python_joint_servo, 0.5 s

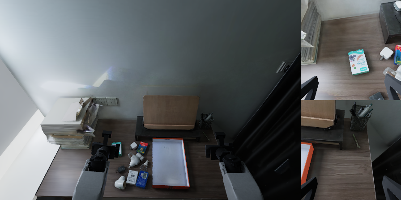R joints 6 -8 -1 97 0 -39 -1, 595 -297 234, 79 -10 -61, -1 -99 15, 89. L joints -6 10 0 -98 -1 40 0, 592 296 239, 78 9 -62, -2 -99 -17, 89. Torso joints -61. Base. Head 0 42. Camera 156 59 974, 74 1 -67, 1 -100 0
right.servo_j([0.106, -0.138, -0.017, 1.695, 0.002, -0.686, -0.014])
right.gripper.move(0.089)
left.servo_j([-0.112, 0.167, 0.001, -1.713, -0.012, 0.706, 0.007])
left.gripper.move(0.089)
torso.move(-0.061)
base.move(0.000, 0.000, 0.000)
head.move(0.000, 0.735)

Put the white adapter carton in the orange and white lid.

base.move(0.023, -0.007, 0.000)
